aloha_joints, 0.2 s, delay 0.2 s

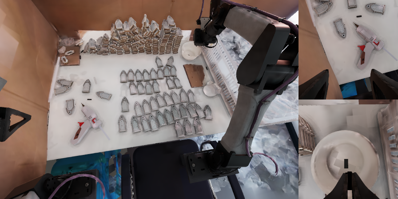R joints -9 134 116 -45 0 -3, 562 -363 105, 46 -6 -88, -10 -100 2, 5. L joints 16 57 66 -77 12 28, 197 300 243, 40 -10 -91, -25 -97 0, 50. Camera 72 -1 548, 40 -12 -91, -15 -99 6
[0.272, 0.987, 1.145, -1.351, 0.208, 0.483, 0.56, -0.153, 2.341, 2.033, -0.779, -0.008, -0.053, 0.05]

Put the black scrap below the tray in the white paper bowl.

[0.272, 0.987, 1.145, -1.351, 0.208, 0.483, 0.56, -0.163, 2.359, 2.031, -0.813, -0.028, -0.077, 0.00]
